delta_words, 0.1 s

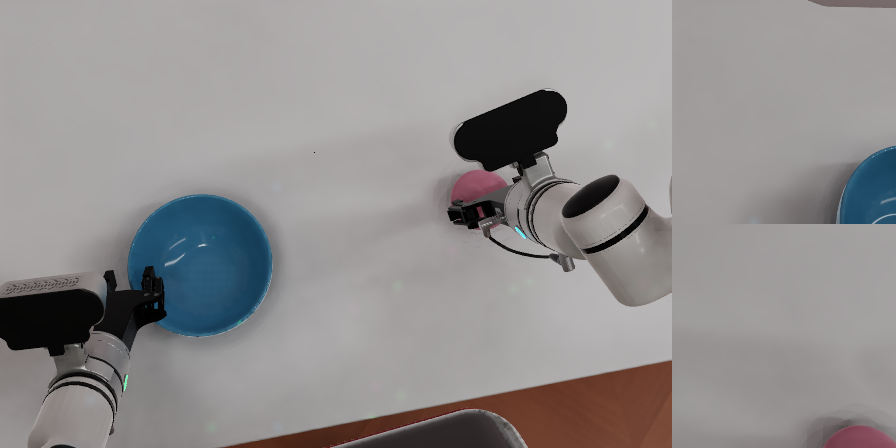R 161 1006 264, -12 94 32, 93 0 37, 62. L -209 997 174, 0 79 61, 99 -7 10, 34. Camera 1068, 0 97 23, 100 0 0

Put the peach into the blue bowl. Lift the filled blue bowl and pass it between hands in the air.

R left 2 down 9 near 1 tipaway 0 L right 1 down 6 away 7 tipaway 0 open 1
